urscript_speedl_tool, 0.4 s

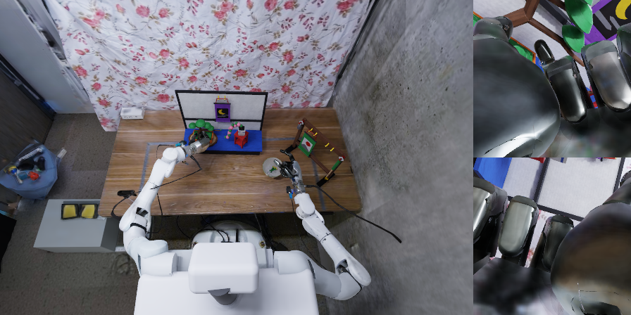R 226 1127 618, -81 -25 53, -42 -39 -82, 81, tips -8 -126 242, -9 -224 241, 9 -149 145, 31 -152 139, 49 -153 126. L -192 1204 811, -16 26 95, 99 2 16, 29, tips -33 152 226, -32 191 224, -17 159 128, 3 162 122, 21 171 111. Camera 1379, 1 88 48, 100 -1 0

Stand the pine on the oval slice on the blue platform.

speedl(in_tool([0.000, 0.000, 0.000, 0.00, 0.00, 0.00]), a=5) # right
rq_move(33) # right
set_thumb([0.000, 0.000, 0.000]) # right
set_index([0.000, 0.000, 0.000]) # right
set_middle([0.000, 0.000, 0.000]) # right
set_ring([0.000, 0.000, 0.000]) # right
set_little([0.000, 0.000, 0.000]) # right
speedl(in_tool([0.000, 0.000, -0.004, 0.00, 0.00, 0.00]), a=5) # left
rq_move(169) # left
set_thumb([0.000, 0.000, 0.000]) # left
set_index([0.000, 0.000, 0.000]) # left
set_middle([0.000, 0.000, 0.000]) # left
set_ring([0.000, 0.000, 0.000]) # left
set_little([0.000, 0.000, 0.000]) # left
